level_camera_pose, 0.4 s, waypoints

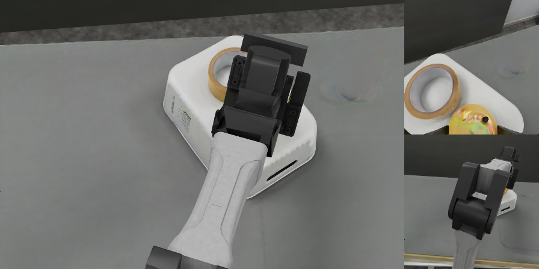R 101 823 474, 23 66 72, 95 0 -30, 66. Camera 968, 0 89 46, 100 0 0
R525706369523566572595500470066

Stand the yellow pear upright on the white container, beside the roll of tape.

R525706369523566572595500470074
